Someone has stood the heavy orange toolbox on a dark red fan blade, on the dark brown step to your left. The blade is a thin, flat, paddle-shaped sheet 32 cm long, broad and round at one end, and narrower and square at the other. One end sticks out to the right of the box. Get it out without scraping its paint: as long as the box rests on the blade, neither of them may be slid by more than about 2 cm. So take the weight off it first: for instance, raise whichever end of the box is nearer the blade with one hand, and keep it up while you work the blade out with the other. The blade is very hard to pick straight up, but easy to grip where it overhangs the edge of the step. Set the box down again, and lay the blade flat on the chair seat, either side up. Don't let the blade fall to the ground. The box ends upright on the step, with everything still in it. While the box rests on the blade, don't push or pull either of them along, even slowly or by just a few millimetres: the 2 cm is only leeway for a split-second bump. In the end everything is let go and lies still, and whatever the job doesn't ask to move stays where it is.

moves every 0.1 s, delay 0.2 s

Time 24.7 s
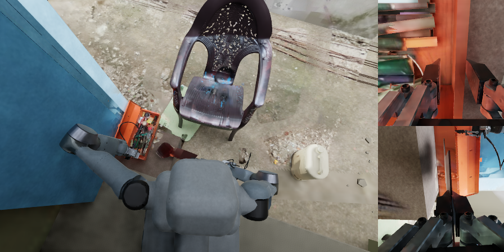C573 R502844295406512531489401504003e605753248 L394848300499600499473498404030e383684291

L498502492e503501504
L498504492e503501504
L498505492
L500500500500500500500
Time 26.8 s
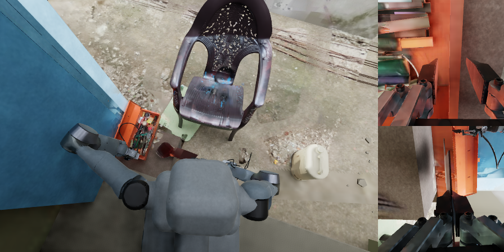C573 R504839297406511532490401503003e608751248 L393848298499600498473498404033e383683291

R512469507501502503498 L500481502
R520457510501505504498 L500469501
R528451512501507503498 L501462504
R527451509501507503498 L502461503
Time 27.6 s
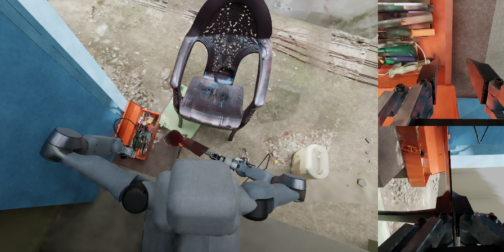C573 R521811305410503544497400500003e628733242 L393829298499600498473498404033e378667282

R513481501500504501498 L501494502
R519477502500506500498 L501496501
R525473503500507500498 L500495501
R513482500500504500498 L500496501
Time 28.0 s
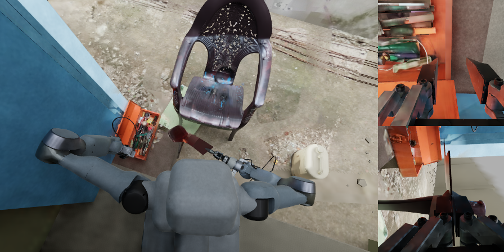C573 R530800307415502552498400500003e634725238 L393825298499600498474498404033e378664280

R514482499500506500498 L500498502
R522479501499509500498
R527476501499510500498
R514484500500506501498e506485489
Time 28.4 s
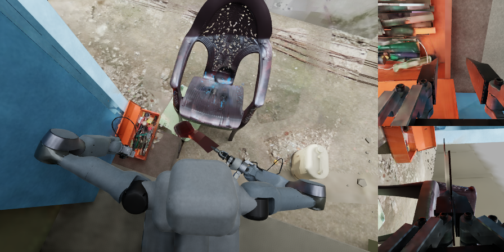C573 R538792308421502561498400501003e638716235 L393825298499600498474498404033e378663279

R513491505500509501498e502494490
R520494512500516500498
R519496520499517499498
R513498526499516500498
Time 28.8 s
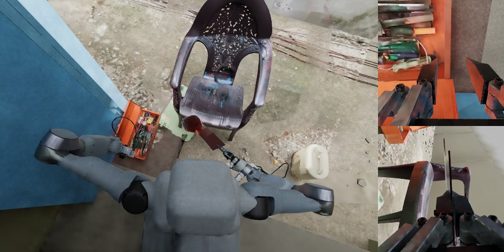C573 R545788311430501571499400501003e640712232 L393825298499600498474498404033e378663279

R508498522500511500498
R505499522499509500498
R507501530499512500498
R506498532500512500498
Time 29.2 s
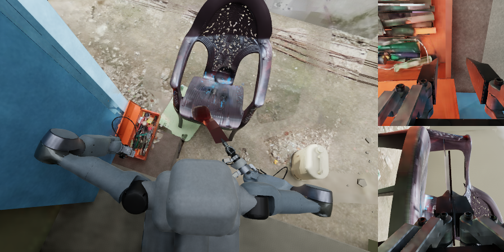C573 R552788321447504585498400503003e639714230 L393825299499600498473498404033e378663279

R503497533500511500498
R504498535499511499498
R502497537499512500498
R501497524500507500498e491516495
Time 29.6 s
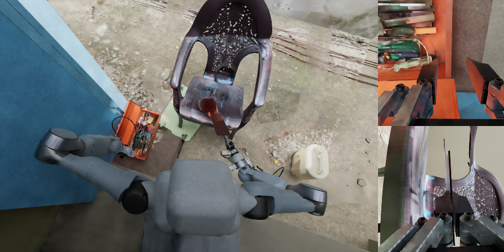C573 R555788333461505592498400504003e637719231 L393825299499600498473498404033e378663279

R498499523499506500498e489519495
R501505529497510499498
R498503536497511499498
R498500525499507500498
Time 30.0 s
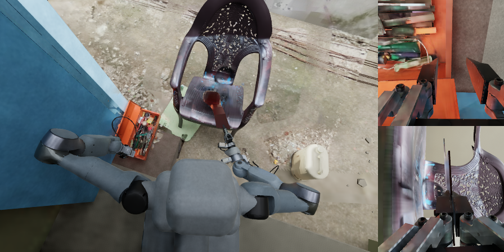C573 R556789346475508597498400508003e632728231 L393825299499600498473498404033e378663279

R498501524499506500498e485520501
R497508529496508499498e479526503
R496508535495509499498
R498503524498506499498
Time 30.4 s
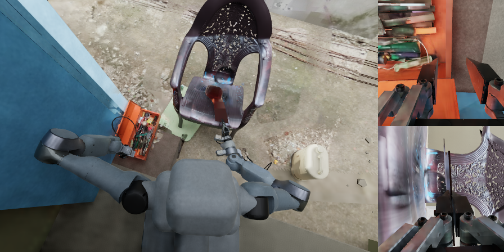C573 R554792357486513598499401512003e626737234 L393825299499600498473498404033e378663279

R496502525498505499498e480519505
R493509529495506499498e473525506
R493508534495508500498
R498504523498506500498
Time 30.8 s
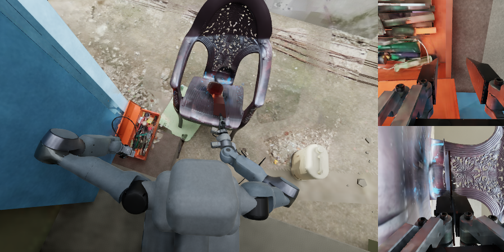C573 R552794367494517598499402517003e618744237 L393825299499600498473498404033e378663279

R501509514495503500498e484512498
R502520509489500499498e489508499
R502517505493500500498
R503510502
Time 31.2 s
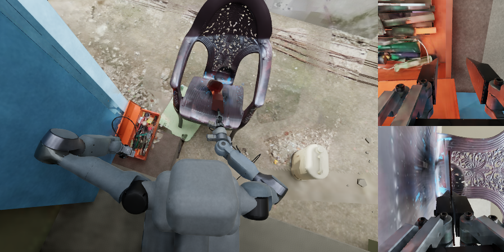C573 R550798375499526597500403526003e609752239 L393825299499600498473498404033e378663279

R501508499497500499514
R501506498493500499508e491506491
R501500496496500499511e488508484
R502497493499501501506
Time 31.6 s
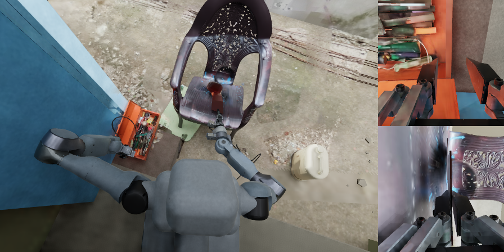C573 R550803376499533594499406533011e606754238 L393825299499600498473498404033e378663279

R501500483499501500510
R500495477499500500508e496501472
R500494470499499500505e495500463
R502494469
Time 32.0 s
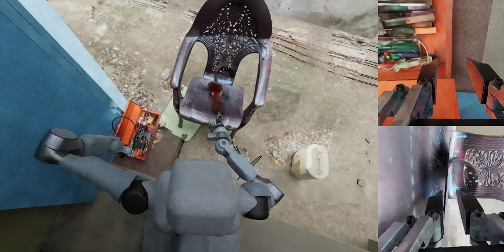C573 R550800372500533594499406533021e604755231 L393825299499600498473498404033e378663279

R501495473
R501498484e492501477
R500496487e486503475
R502496486
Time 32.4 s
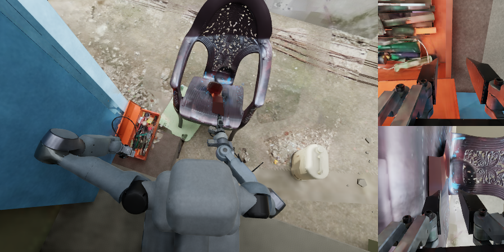C573 R550797363499533594499406533022e604754220 L393825299499600498473498404033e378663279

R501495487
R501496490e488501481
R501497491e482503478
R502499490
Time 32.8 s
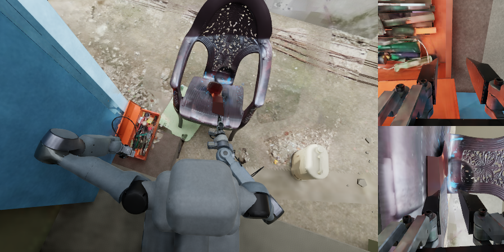C573 R550794359499533594499406533022e600754214 L393825299499600498473498404033e378663279

R502498492
R501498492e485501483
R501499493e480503481
R502502494
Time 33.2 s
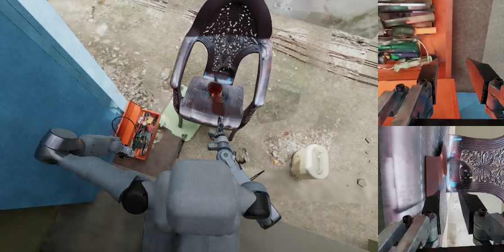C573 R550793356499533594499406533022e596755209 L393825299499600498473498404033e378663279

R502502497
R500502498
R500502498
R500502498
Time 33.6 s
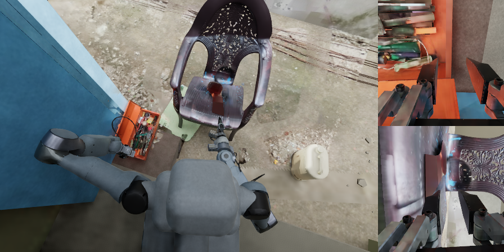C573 R551793355499534594500406534022e592755205 L393825299499600498473498404033e378663279

R500501499
hold
hold
hold
hold
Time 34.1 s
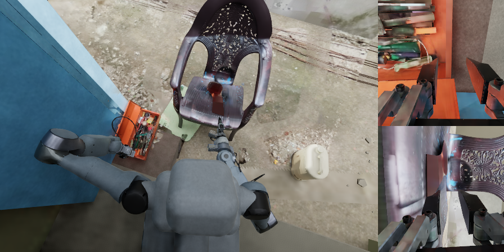C573 R551793355499534594500406534022e592755205 L393825299499600498473498404033e378663279

hold
hold
hold
hold
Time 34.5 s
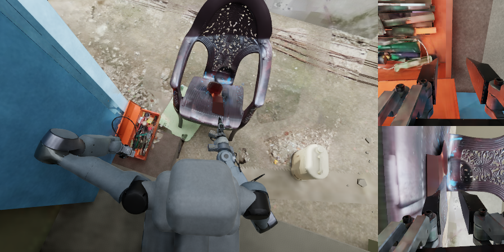C573 R551793355499534594500406534022e592755205 L393825299499600498473498404033e378663279

hold
hold
hold
hold
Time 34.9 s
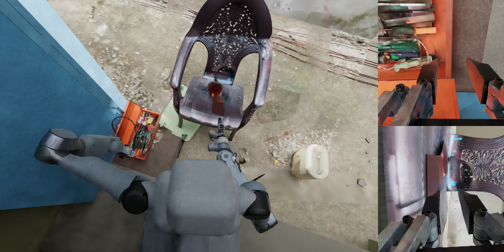C573 R551793355499534594500406534022e592755205 L393825299499600498473498404033e378663279

hold
hold
hold
hold
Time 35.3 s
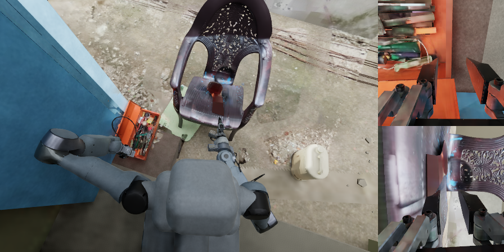C573 R551793355499534594500406534022e592755205 L393825299499600498473498404033e378663279

done
